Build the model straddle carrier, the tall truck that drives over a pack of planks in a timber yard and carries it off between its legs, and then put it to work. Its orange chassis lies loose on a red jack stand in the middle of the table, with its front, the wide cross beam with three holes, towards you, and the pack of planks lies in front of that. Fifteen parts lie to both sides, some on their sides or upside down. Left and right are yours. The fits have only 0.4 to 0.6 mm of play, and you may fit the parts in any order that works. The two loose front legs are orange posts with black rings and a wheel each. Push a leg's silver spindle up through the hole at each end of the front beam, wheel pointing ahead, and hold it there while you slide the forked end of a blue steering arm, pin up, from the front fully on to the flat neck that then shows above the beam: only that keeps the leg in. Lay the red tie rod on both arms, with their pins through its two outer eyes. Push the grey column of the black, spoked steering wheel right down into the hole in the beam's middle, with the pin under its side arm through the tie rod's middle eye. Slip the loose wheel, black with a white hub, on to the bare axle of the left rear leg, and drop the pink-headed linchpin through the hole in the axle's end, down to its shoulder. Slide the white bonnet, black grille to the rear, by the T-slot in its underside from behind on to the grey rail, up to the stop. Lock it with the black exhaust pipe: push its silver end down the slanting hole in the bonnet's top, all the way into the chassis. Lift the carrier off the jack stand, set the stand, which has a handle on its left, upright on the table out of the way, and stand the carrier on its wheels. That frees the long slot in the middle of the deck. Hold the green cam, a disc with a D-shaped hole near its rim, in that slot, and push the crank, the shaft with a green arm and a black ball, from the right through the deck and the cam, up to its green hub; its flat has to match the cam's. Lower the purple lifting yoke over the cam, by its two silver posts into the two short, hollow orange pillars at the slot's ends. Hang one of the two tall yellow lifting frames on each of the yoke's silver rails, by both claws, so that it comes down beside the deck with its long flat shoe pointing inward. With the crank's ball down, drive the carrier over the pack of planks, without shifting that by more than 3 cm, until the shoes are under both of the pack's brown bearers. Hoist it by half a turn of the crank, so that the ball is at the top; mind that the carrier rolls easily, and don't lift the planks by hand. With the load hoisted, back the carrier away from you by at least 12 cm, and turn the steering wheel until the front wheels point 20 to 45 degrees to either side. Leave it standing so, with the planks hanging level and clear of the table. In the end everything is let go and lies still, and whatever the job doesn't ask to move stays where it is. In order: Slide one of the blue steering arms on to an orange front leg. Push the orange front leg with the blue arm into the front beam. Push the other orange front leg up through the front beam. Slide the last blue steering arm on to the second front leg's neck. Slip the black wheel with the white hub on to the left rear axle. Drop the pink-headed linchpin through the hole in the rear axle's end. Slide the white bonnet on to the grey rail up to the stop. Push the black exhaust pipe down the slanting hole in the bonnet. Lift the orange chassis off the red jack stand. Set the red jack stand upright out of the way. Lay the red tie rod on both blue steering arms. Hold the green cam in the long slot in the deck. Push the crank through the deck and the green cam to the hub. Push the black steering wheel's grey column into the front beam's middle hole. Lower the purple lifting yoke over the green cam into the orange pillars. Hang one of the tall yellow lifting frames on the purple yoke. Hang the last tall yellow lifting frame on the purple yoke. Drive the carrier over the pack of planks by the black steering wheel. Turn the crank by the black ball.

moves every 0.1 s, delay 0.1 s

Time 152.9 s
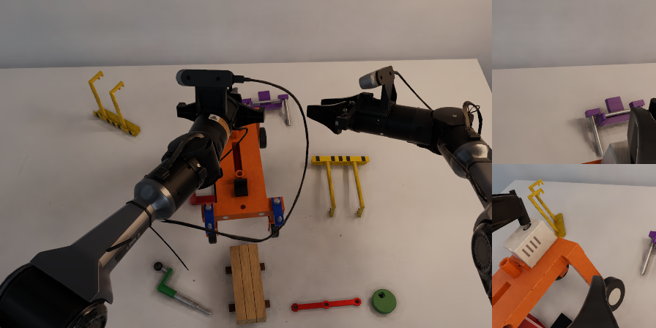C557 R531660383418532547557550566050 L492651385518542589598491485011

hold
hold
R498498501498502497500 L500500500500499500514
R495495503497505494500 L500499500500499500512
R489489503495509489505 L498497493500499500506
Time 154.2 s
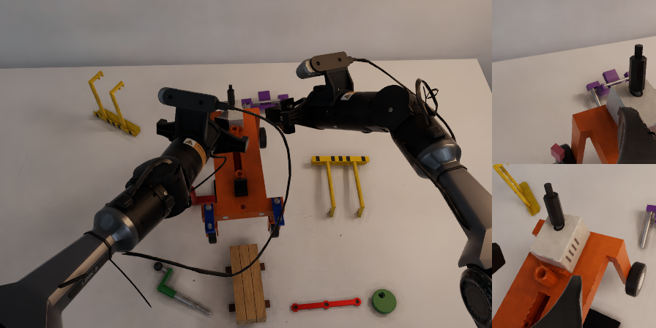C557 R516653375443563553581533549076 L486650371525544586596499473025

R484500485496507491505 L471519479500511507505
R488499490498505494500 L480512486500508505500
R488499488498506495510 L481512486501508505505
R487501486498507494510 L478515485502510505505
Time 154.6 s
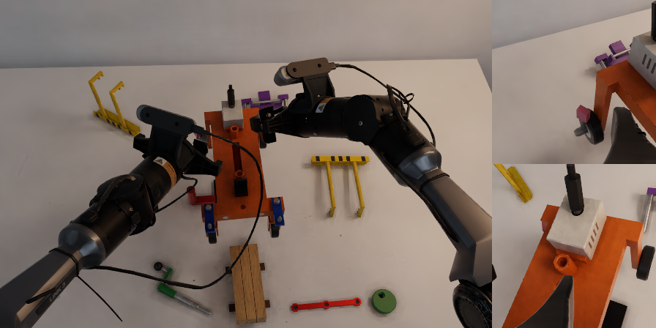C557 R511653371452569554586527543086 L478656365530548583593504464031

R485502483497508493506 L475520481502512506500
R482502481498509492507 L474525482502512504505
R483502480498510492506 L476526483503512502505
R484502481499510493500 L479526484503512500500
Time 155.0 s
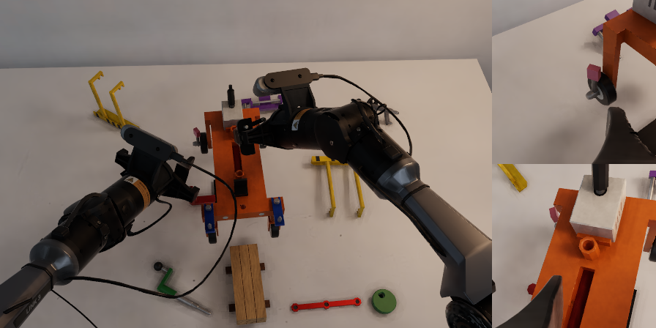C557 R506654364461574555591521535097 L470665359537550578587511452038

R485503481500511493500 L486528486503512497500
R485505480501512493500 L492532489503512494500
R487505481502512493500 L496535491502511492500
R492503488502509494500 L498527494502507494500
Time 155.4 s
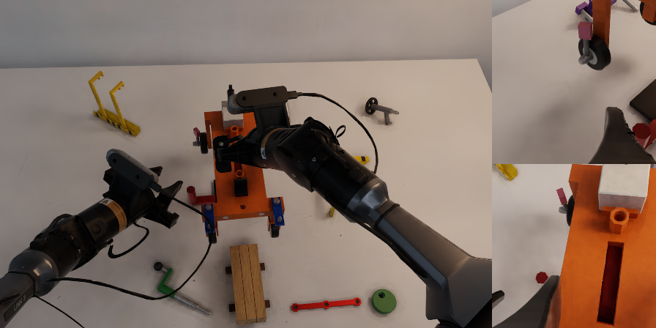C557 R500655357474577558596514525098 L465674353548548573580510441039

R496504491502508494500 L499522496501503494500
R498506493502508494500 L500519497501501494500
R498509494502508494500 L500519497500500494500
R498509494502506495500 L499517498500500494500
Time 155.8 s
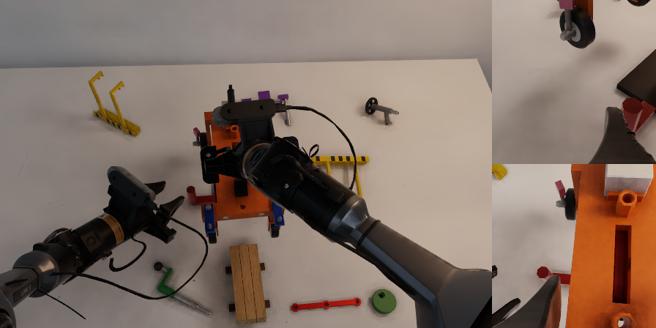C557 R498655352483577561598508518098 L465682351555545570577506436039

R498509496501505496500 L499514499500500495500
R499508497501504496500 L499511499500499496500
R500509497501504496500 L498510499500499496500
R499509498501504496500 L498509500500499496500
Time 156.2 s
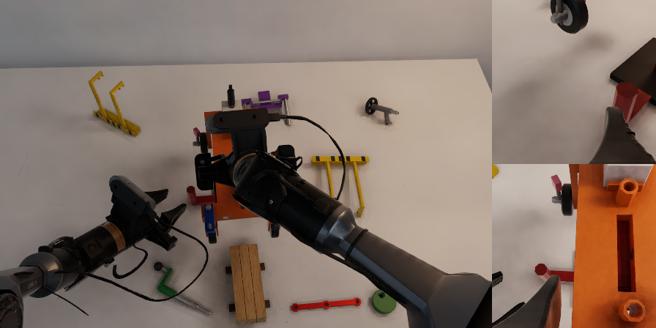C557 R497655350488577563599505513098 L466687350557544569576503435039

R499509498501504496500 L498509500500499496500
R500509498501503496500 L498509500500499497500
R500507499501502496500 L497506500500499497500
R500506501501502497500 L497504501
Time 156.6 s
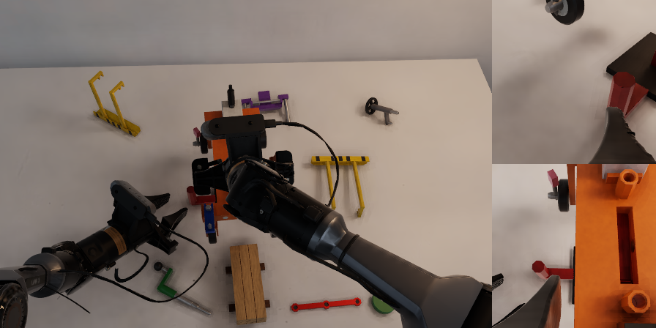C557 R497656349491576564599502511098 L466689349559543569576501435039

R501506502 L497502502
R500505502 L497502502
R500505502 L497502502
R500504502 L497501502
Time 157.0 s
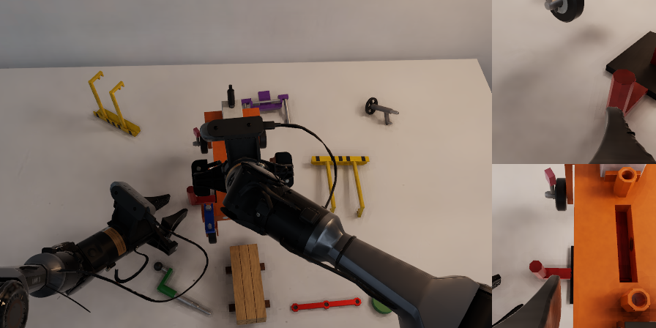C557 R497657349493576564600501510098 L466690349559542569576500435039

R500502501 L498501501
L498500501
hold
hold
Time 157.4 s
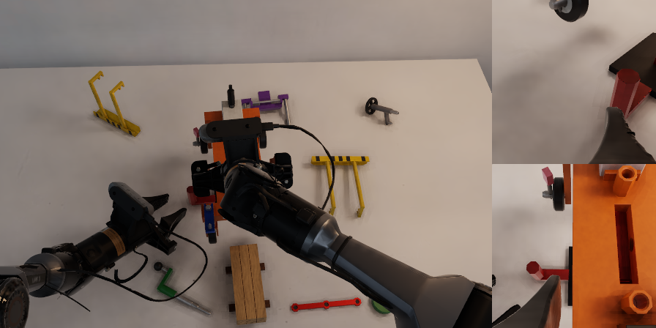C557 R497658349494576565600500509098 L466690349559541569576500435039

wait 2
R499507506 L505504507
R498513511 L510507513501499500500
R498512510499499501500 L509505513
R498512512 L510503514
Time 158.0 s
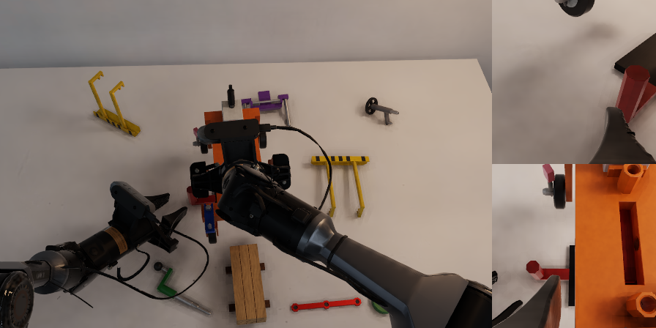C557 R496660350495576564600499509098 L466692351558541570577499437039

R499509513 L510503513
R498510512 L510504513
R498507509 L508503509
R498506507 L507502508
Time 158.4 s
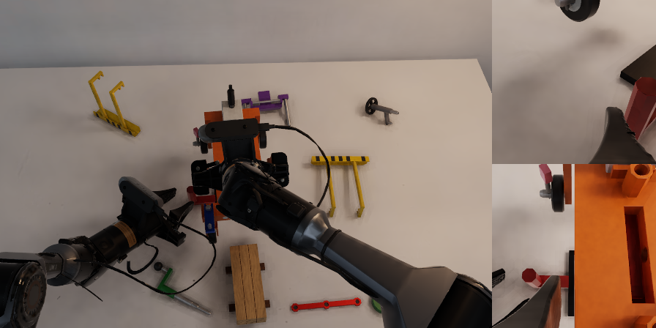C557 R496664353495577564600499509098 L469694355558540571578499437039

R498505507 L507502507
R498505508 L507503508
R499505508 L506503507
R499505507 L505503506
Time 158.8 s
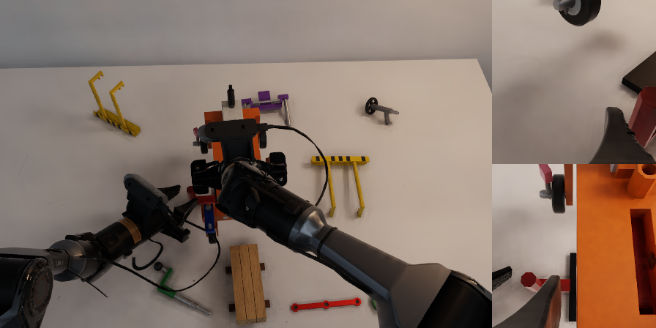C557 R495666355495577564600499509098 L470694357558540571577499437039

R499505507 L506503506
R499503506 L505503505500500502491
R499501504 L503502503500500502491
R500500503 L502501502500500502495
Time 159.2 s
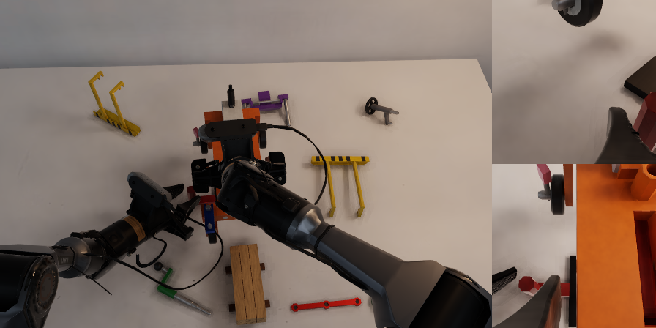C557 R495667356495577564600499509098 L472695358558540571578499437033

R499499502 L501500502
R499499502 L502501502
R500499502 L502500502
R500499502500499501492 L502500501500501501493
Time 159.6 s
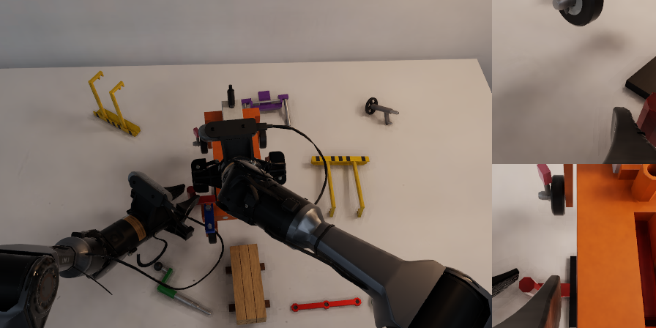C557 R495667356494577564600500509098 L472695358558540571578500437031

R500499502500500501492 L501500501500501500493
R500500501500500500495
hold
hold
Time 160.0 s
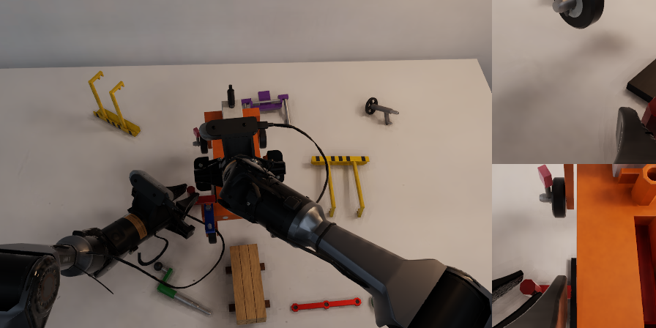C557 R495667357493577564600500510091 L472695359558540571578500437025

hold
R500500500500500500460 L499500499500500500476
R500500500500500500460 L499500500500500500476
R500500499500500500460 L499500500500499500486
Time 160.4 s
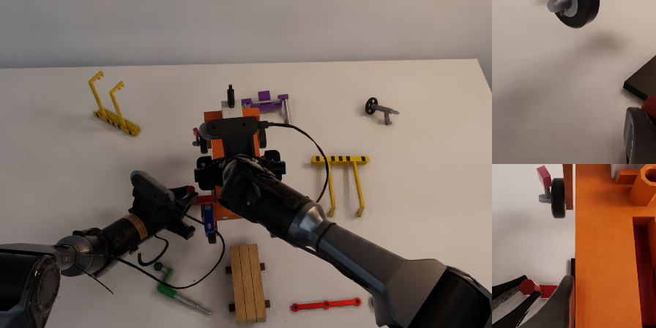C557 R495667357493577564600501510083 L472695359558541570577500436016

R500500499500500500460 L500500500500500500485
R500500499500500500460 L500500500500500500485
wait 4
R500496500
R501491500
R501487500
R501484500
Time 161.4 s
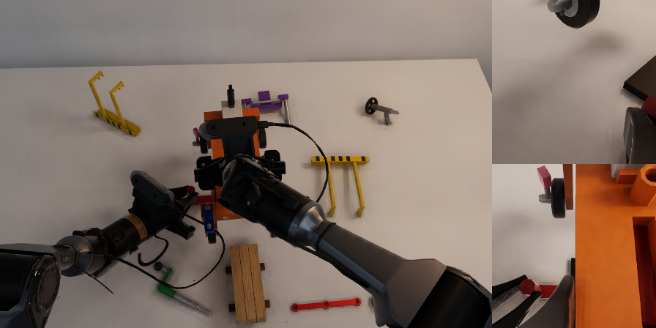C557 R495667357493577564600500510083 L472695359558541570577500436016

R502480500
R502477499
R502478499
R501479500
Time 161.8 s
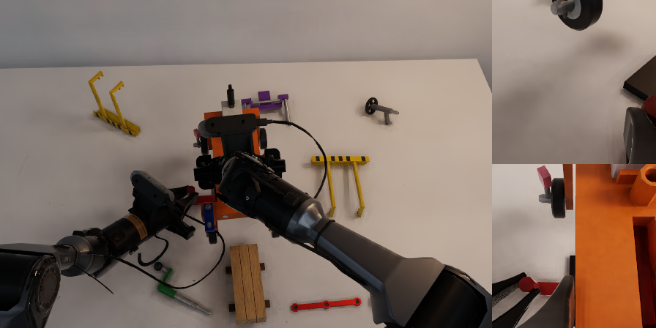C557 R496667357495578562600499510083 L473695358558541570577500436016

R500480501503500502490
R500480501504500502490
R500480501504500502490
R500480501503500502490
R501481501503500502490
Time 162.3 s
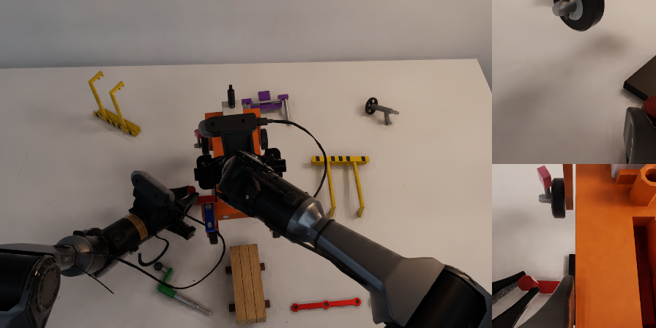C557 R496666356495579562600499510083 L473695358559540570577500436016

R500482501503500502490
R499485501503500502490
R498488502503499502490
R497492503503499502490
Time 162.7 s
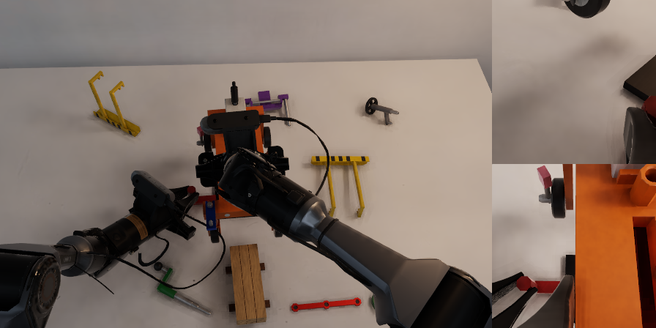C557 R497664356496578562600499508083 L473695358559540570577500436016

R497496503
R497499503
R498499502
R498500502
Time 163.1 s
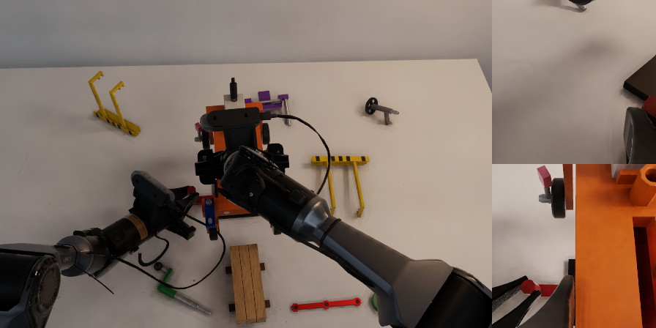C557 R496662356494577563600500509083 L473695358559541570577500436016

hold
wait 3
L494498499
L489496499
L475496497
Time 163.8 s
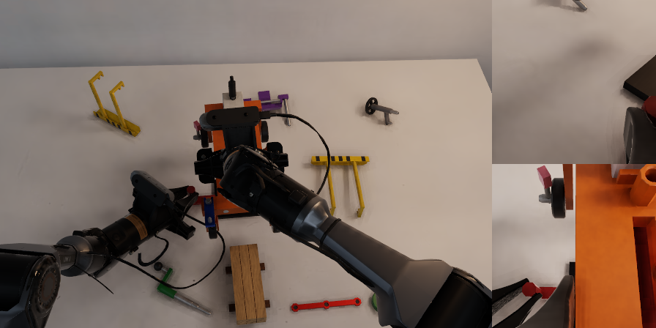C557 R496662357494577564600500509083 L472695359558541570577500436016

L466497495
L460496493
L459496492
L473496492
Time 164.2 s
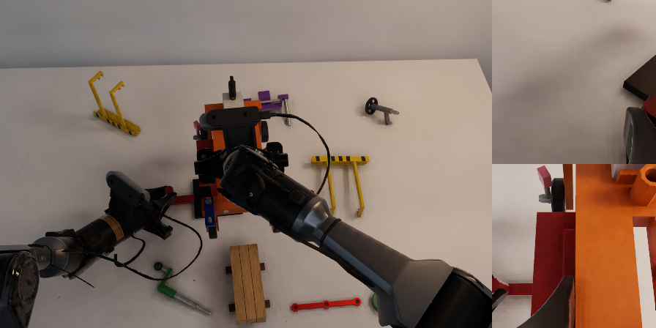C557 R496662357494577564600500509083 L460695358557541571578500438016

L474496492
L471495492
L477495493
L476495493500502499490
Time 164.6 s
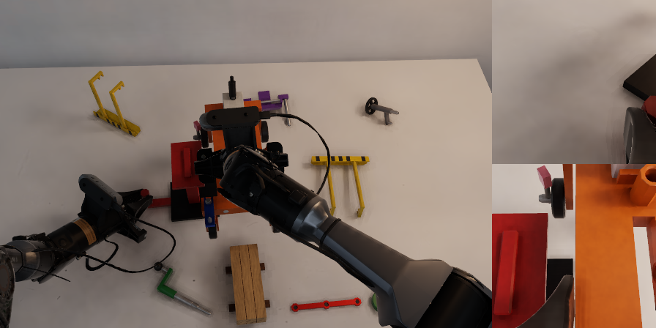C557 R496662357494577564600500509083 L449695357557542571578500438016

L475494494
R500506494 L473487493501499499490
R500512489 L474481491501495499490
R500517486 L475476485500490498490
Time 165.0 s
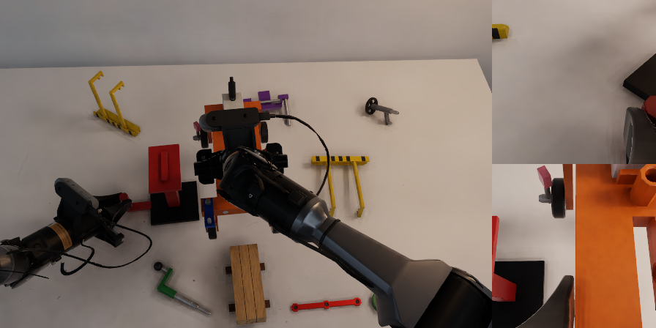C557 R496663356494577564600500509083 L439695354555543572579500439016

R501517484 L476473478500487497490
R502510488 L483473482501489496490
R502509488 L480476491504486496490
R502510487 L475478498506483496490
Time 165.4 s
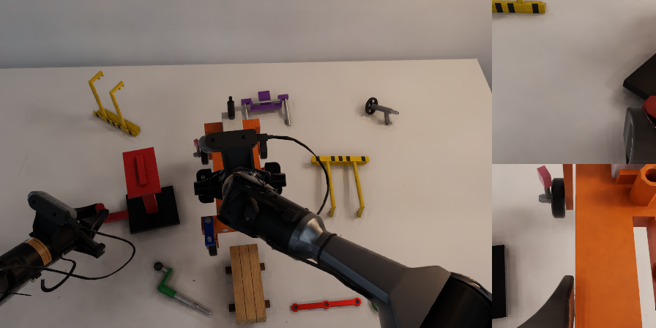C557 R495670352494577563600500510083 L430692347544547576587500450016

R503513486 L470484511507481497490
R503514486 L471487521508483498490
R503512488 L477488524508487498490
R504509489 L483491523506490497490
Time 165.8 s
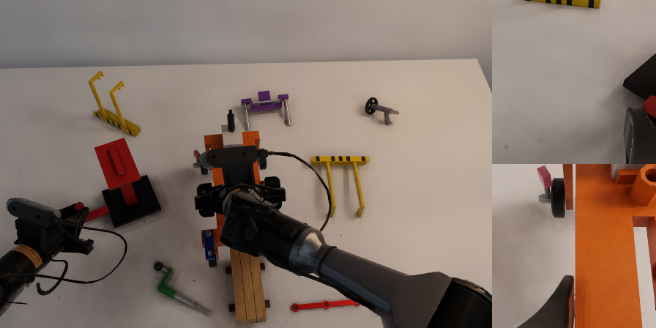C557 R495675348494577564600500510083 L420692349527546584595501469016

R504507491 L488492521505492497490
R505506492 L491492520505493497490
R505505493 L495491518506495497490
R505503495 L499489514506498497490
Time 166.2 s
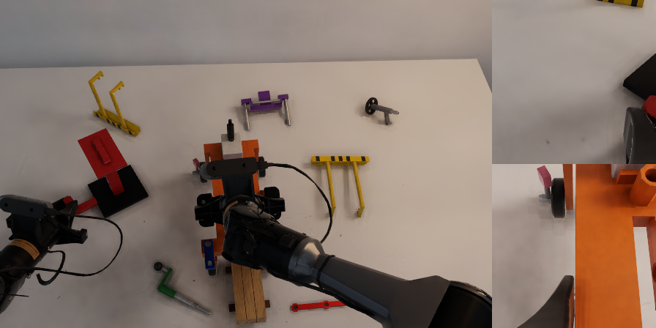C557 R495678345493576564599501510083 L413694353518546587598501479016

R506502496 L501491511505499498490
R506502497 L503494510505500498490
R506503497 L503496510504500498490
R507502498 L503497509504500498490
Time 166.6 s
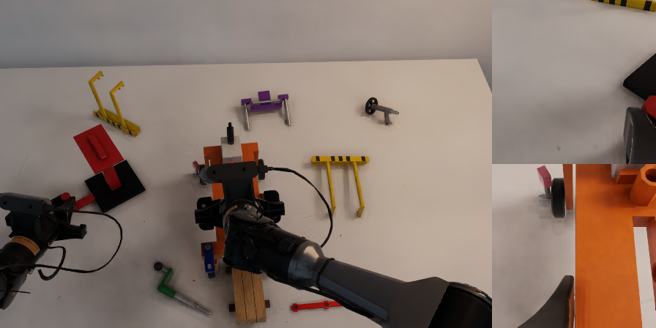C557 R495679345492576564599501510083 L412695355516545588598500482016

R506504498 L504498507503500498490
R507506498 L504500506503501498490
R507505498 L504499505503501499490
R507505497498501498490 L504498504503501499490
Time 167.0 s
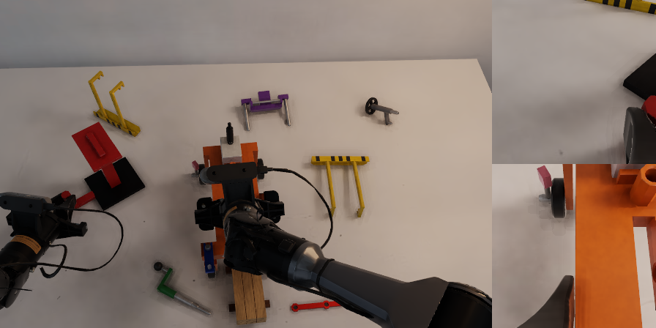C557 R495679345492575565599501511083 L412695356515543589599499483016

R507505497498502498490 L505497503
R507505497498502498490 L505497502
R507506497498502498490 L505497502
R507506497498502498490 L505497502
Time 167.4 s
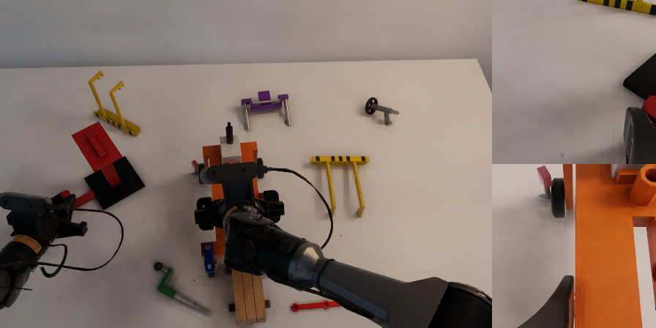C557 R495679345492575565599501511083 L412696357515543589599500484016

R507505497498502498490 L505498502
R507505497498501498490 L504498502
R506505497 L504498501
R504504498 L503498501
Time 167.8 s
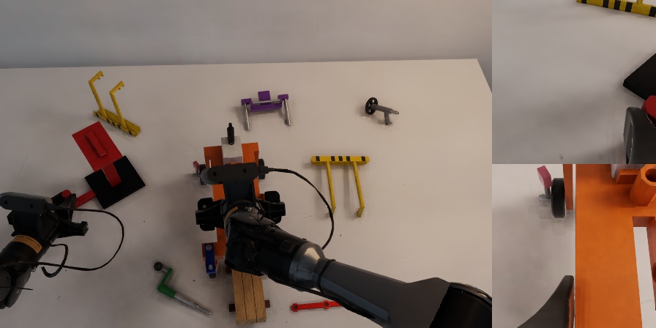C557 R495679344492576565599501510083 L412696357515542590599500483016

R502504499 L503498501
R502503499 L502498501
R502503499 L502498501
R501503500
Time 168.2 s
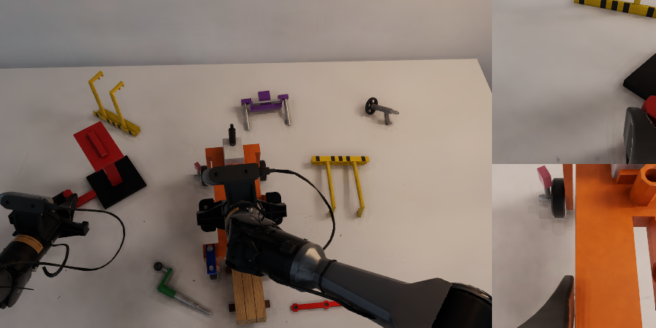C557 R496679344493576565599501510083 L412696357516542590599500483016

R501502500
R501502500
R501502500
R501502500
R501502500
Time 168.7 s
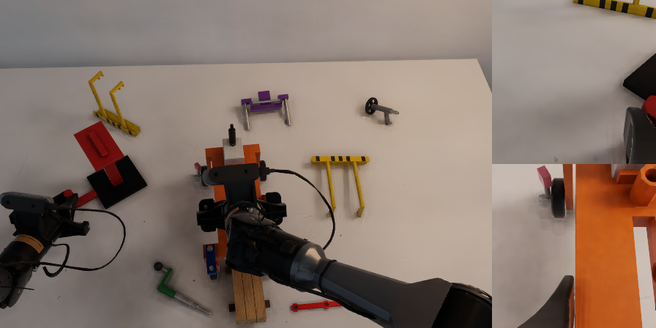C557 R496679344493576564599501510083 L413696357516542590599499483016

hold
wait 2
R501500499500500500517 L500499500500500500520
R500498499500500500517 L500500500500500500520
R501492493500500500515 L498497492500500500516
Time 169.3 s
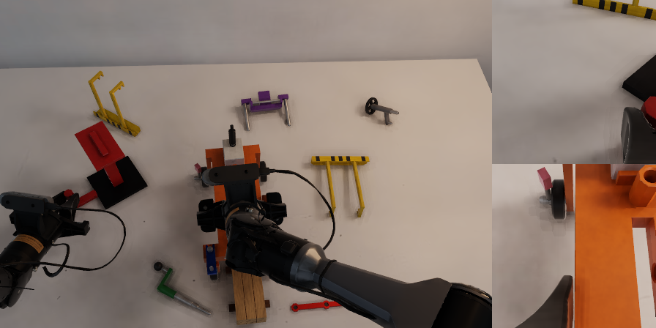C557 R496679344493576564599501510091 L413695357517541590598498483026

R502487488 L495497483
R501484483 L495496476
R502485480 L493495472498499502500
R502487481495503504500 L498490468496497499500
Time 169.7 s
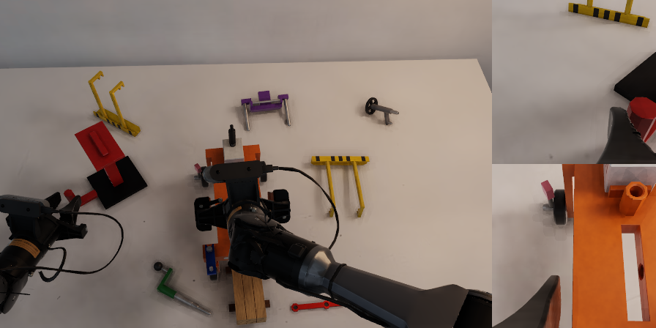C557 R496673342492575566599502511099 L413692354518539590598497482034

R503488483492505508500 L503486465494495495500
R504490486491506510500 L511483465494496493500
R505491488491506511500 L516485465493497494500
R506491491492507511500 L518486466493498495500
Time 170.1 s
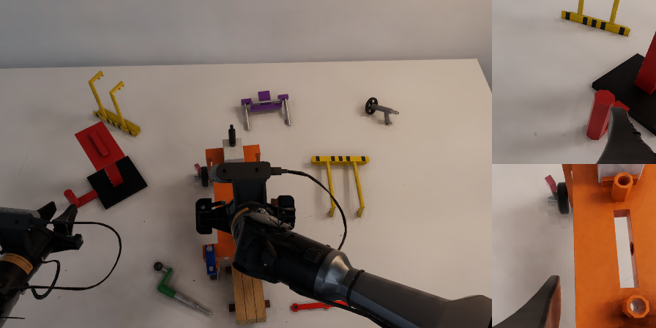C557 R497668337489578562599510506099 L416684345518538591598491484034

R509493491491507511493 L523487470493501496500
R511495490490508510493 L528488474494504496500
R513497489489508510500 L532489477495506497500
R509501492492505507500 L520497483495504499500
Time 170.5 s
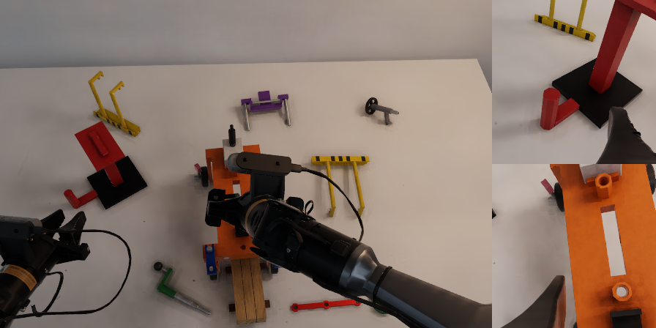C557 R500663334484581556598522496093 L425676337524538589597483481034

R511503492492506506491 L520497485496504500500
R513505492491507507491 L524495484496505499500
R516505491489508508495 L531491483497507499500
R511505493491506506500 L520497486497505500500
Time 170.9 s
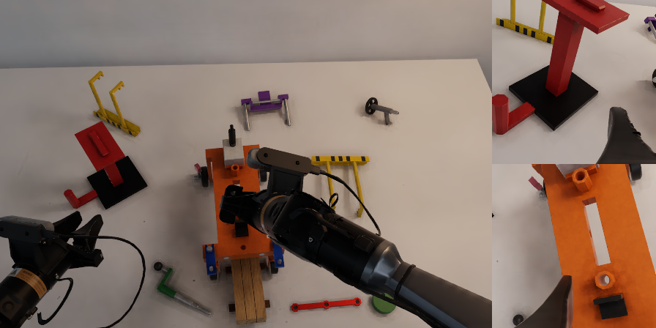C557 R505662332482584551595529487084 L435670333533537587594479473034

R512507492491506506490 L520497486497505500500
R514509491491507506491 L523495485497505499500
R518510491489509507495 L530491483497507497500
R512508494492507505500 L519497487497504499500
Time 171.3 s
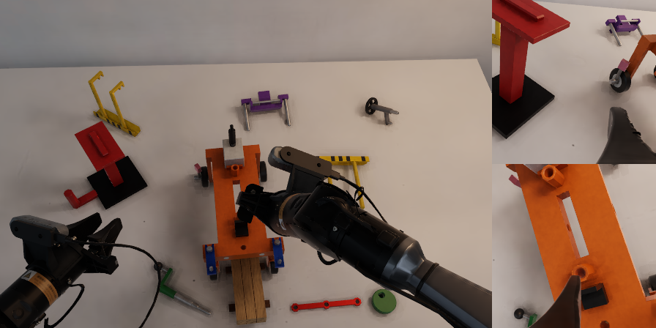C557 R510663330480587545591533477075 L445665329543535583590475464034

R512510493491507505491 L518497487497504499500
R514512492490508506491 L520494485498504498500
R517514490488509507495 L526490482498506497500
R512512492491507505500 L516495487498503499500
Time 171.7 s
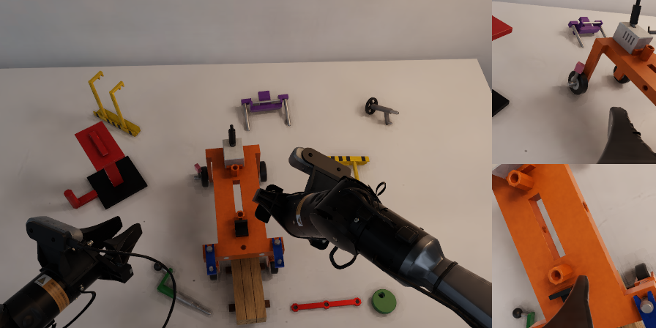C557 R515665329478590539587536466067 L455660325552532579585470456034

R511512492491507505491 L515494487498502498500
R512514491490508505491 L516490485498502497500
R515516490489510506495 L522486482498504495500
R509512492491507504500 L513492488498502497500
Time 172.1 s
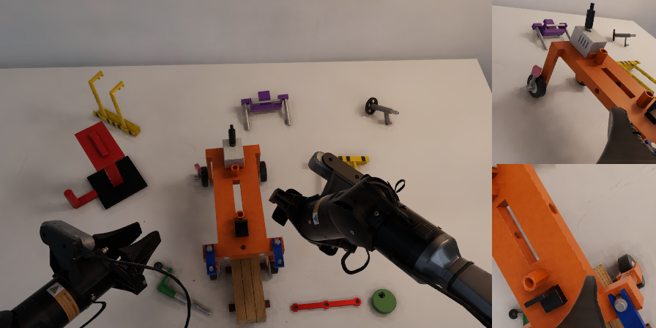C557 R520668327477592533582536455058 L464655319561528574579464450034

R511514491489509506492 L502499497
R514518489487511508492 L494503503500496502500
R517522486484514509488 L493504504500496503500
R516523484482515510492 L493504504500496504500
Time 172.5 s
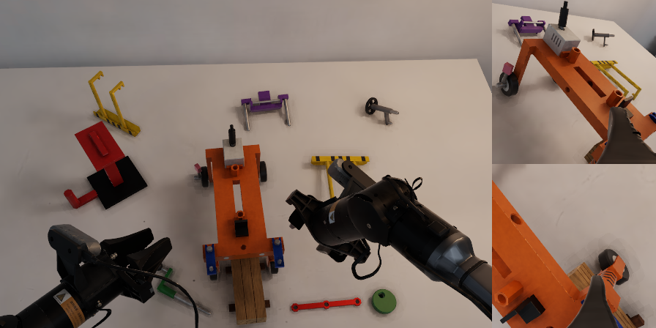C557 R525672324475593525574535443049 L467653317565527572575460448034

R513521484482516511489 L492504504500496503500
R511520484483516511492 L493503504501497503500
R509519484483516512493 L496502502
R507519485484516512500 L497501501
